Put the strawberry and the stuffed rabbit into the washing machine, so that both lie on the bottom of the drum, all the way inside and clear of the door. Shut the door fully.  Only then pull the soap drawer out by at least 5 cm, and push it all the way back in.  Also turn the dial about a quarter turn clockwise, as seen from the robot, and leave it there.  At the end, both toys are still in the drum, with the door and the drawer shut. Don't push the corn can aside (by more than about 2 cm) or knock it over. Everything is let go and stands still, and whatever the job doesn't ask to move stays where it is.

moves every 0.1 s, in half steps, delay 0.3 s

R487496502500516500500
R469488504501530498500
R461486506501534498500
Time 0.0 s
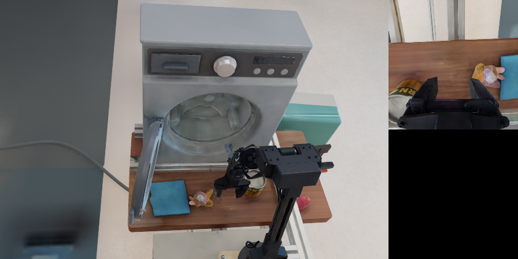C551 R550710362497600495400497495049

R456486503501530498500
R458484507501532498500
R459484510503530499500
R461486509503530499500
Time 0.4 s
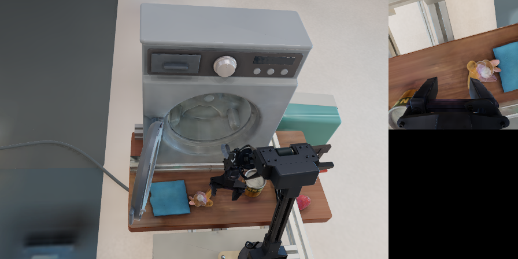C551 R545710361497600494403498524049

R465488507504530498500
R465488507504532498500
R467490508503530499500
R465492507501530498500
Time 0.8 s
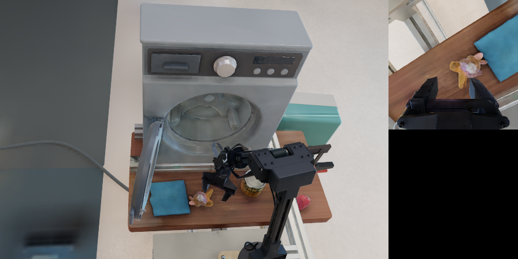C551 R540709362497600495412499547049

R466494505502532497500
R467500503502532497500
R470504503501530498500
R475504506503530499500
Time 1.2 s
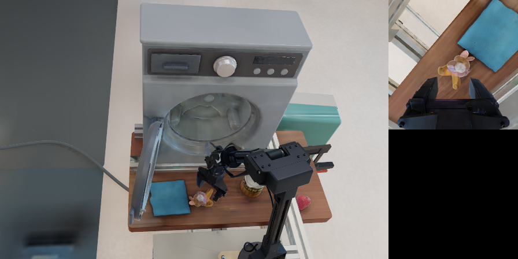C551 R535708363497600497429500570049

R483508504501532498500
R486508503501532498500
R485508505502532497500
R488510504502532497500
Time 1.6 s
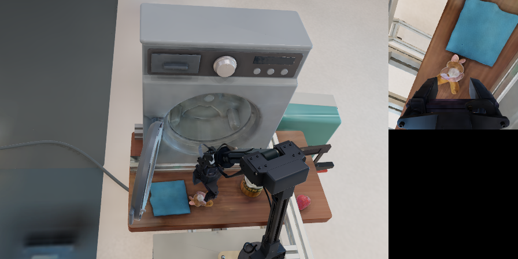C551 R532708363498600498454501589049

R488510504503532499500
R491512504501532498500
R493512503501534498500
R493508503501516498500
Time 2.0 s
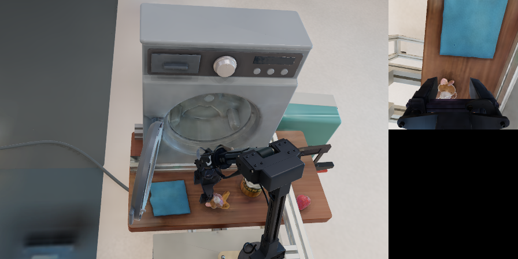C551 R531710363498600499480501598049

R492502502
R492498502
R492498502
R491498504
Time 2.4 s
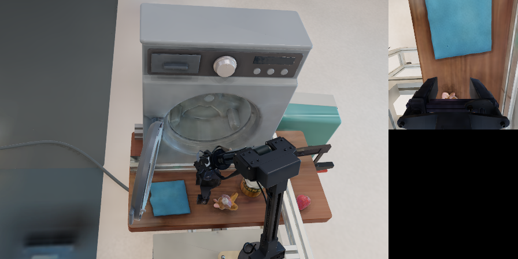C551 R531712363499600499497501600049

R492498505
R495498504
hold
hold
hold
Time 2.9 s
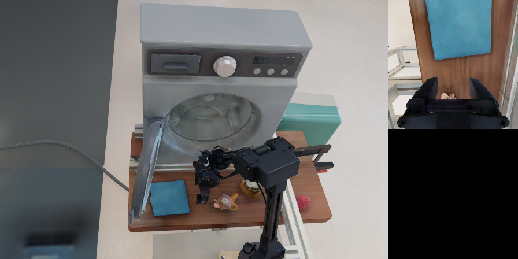C551 R530712363499600500495500600049

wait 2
R525486497500502500500
R553472495500504500500
R557470495
R562482491500506500500
R554496489500506500500
R549502490
R539500494
